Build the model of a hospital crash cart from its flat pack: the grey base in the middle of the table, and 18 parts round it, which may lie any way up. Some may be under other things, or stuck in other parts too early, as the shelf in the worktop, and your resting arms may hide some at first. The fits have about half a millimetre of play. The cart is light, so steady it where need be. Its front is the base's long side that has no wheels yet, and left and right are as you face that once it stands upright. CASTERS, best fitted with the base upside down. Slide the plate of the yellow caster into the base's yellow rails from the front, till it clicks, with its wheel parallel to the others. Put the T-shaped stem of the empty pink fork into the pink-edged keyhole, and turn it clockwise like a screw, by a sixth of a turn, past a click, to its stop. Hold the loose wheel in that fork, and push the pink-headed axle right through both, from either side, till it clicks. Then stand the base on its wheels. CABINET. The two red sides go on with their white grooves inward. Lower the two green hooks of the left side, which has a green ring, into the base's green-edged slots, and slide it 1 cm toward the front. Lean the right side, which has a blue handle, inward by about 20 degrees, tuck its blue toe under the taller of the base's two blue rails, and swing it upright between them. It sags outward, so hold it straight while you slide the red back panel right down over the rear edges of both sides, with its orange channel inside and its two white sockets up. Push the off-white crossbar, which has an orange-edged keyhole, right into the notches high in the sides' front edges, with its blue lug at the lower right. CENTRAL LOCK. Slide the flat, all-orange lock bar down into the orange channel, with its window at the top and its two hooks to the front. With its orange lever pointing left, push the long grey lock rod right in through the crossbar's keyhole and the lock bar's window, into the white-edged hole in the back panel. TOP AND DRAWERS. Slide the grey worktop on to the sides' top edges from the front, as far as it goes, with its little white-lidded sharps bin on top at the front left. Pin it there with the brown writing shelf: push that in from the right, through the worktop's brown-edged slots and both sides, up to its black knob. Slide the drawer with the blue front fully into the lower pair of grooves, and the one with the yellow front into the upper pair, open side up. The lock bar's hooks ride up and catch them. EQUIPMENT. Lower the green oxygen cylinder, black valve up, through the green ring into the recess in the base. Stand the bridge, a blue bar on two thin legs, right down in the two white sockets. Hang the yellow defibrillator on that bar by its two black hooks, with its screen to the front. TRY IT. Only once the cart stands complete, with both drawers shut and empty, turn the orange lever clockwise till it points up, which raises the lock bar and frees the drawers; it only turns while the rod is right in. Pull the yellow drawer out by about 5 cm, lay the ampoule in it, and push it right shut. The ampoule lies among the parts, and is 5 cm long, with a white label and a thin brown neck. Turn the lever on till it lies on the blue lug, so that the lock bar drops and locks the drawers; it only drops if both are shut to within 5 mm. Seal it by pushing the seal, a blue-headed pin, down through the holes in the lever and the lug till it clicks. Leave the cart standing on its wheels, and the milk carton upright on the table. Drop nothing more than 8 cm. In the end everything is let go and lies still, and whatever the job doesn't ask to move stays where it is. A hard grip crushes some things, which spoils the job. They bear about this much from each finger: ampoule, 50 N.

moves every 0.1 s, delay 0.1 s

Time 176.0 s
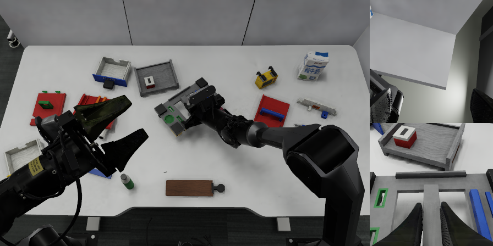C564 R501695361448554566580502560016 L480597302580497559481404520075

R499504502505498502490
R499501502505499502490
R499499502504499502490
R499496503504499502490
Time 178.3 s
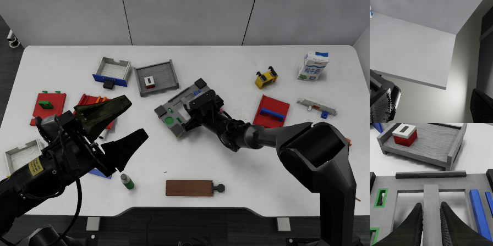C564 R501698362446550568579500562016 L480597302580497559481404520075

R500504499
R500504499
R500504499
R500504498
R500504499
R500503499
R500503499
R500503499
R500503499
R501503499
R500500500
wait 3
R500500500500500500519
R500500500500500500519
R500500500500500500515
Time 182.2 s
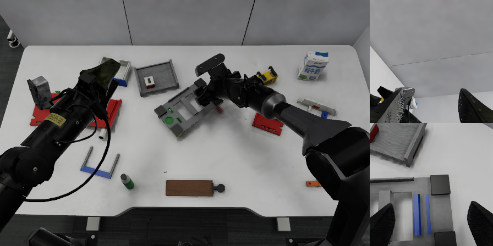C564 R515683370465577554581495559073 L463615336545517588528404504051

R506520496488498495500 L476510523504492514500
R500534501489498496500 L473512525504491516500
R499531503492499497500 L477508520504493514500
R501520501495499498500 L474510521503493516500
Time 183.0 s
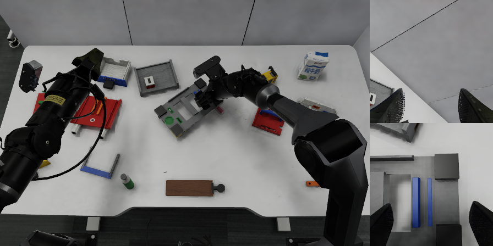C564 R515692369468586540578500562075 L449625351524525594556418508051

R503501500 L474511517502496515500
R503501500 L471512517501496516500
L468513518501496516500
L472512516501497514500
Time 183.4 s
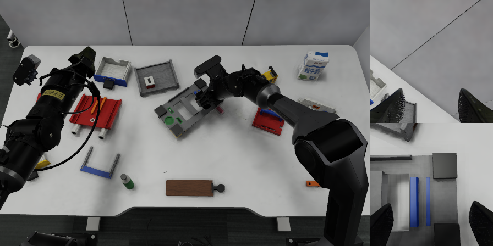C564 R516692369469586540578500562075 L440630357514528595570430510051

L471514515500498514500
L468517515499498515500
L471516513499499514500
L470518512498499515500
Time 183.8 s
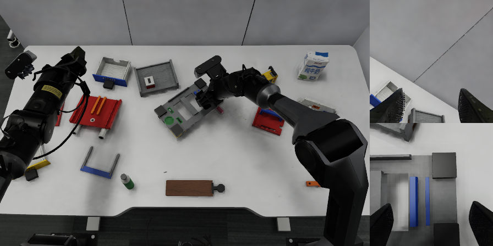C564 R516692369469586540578500562075 L432635361507531595580441513051

L469520511497500515500
L471520510497500514500
L470522508496501514500
L469524507495501514500
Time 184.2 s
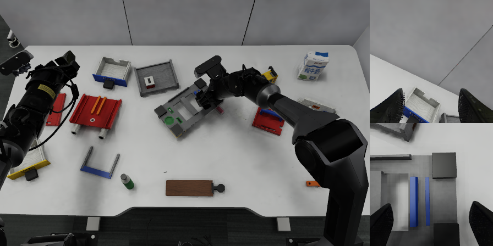C564 R516692369469586540578500562075 L421644366501536593589457515051

L469524506495502514500
L468527503494502513500
L469528501493503512500
L469530500493503512500
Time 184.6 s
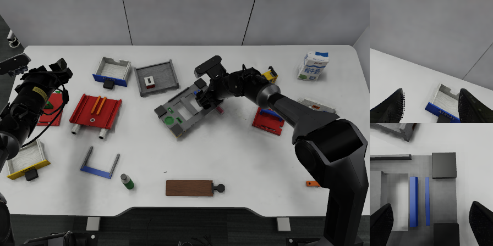C564 R516692369469586540578500562075 L412653367497542591595473516051

L470531497492504511500
L470532495492504510500
L471533493491505510500
L473534490491506509500
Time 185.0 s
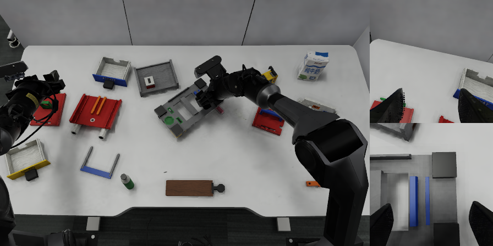C564 R516692369469586540578500562075 L402665366496551586598486513051

L474533488490506507500
L475533486490506507500
L477534484490506505500
L479533483491506504500
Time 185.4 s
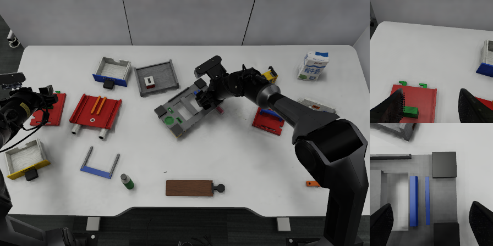C564 R516692369469586540578500562075 L395675363497559581600495507051

L481530483491505503500
L485523486493504502500
L489519494495503502500
L493516500497502501500
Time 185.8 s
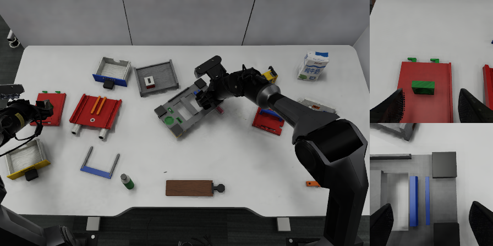C564 R516692369469586540578500562075 L389687358501568573600499501051

L494514504
L495512504
L495509504500500500500
L495507503
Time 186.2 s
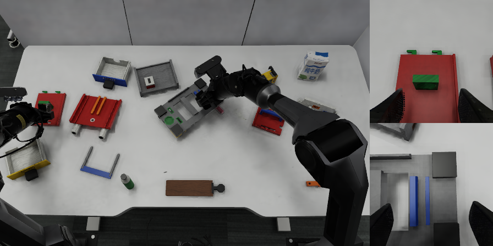C564 R516692369469586540578500562075 L388692358502570571600499498051

L495506503
L495506503500499500500
L495505503
L495503502
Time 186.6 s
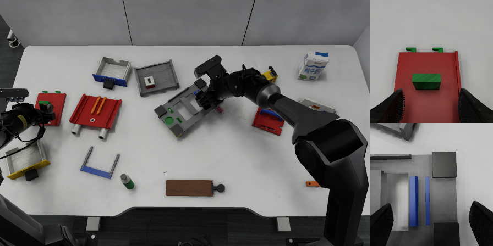C564 R516692369469586540578500562075 L388695359503571571600499497051

L496501501
L496499500
L496497500
L497497500
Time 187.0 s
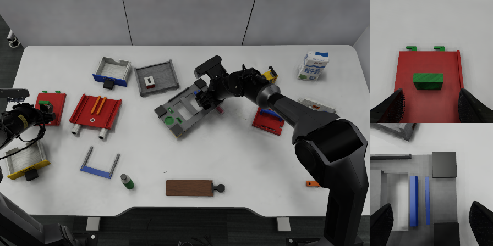C564 R516692369469586540578500562075 L388696360503571570600499497051

L497497500
L497498500
L498498500
L499498500
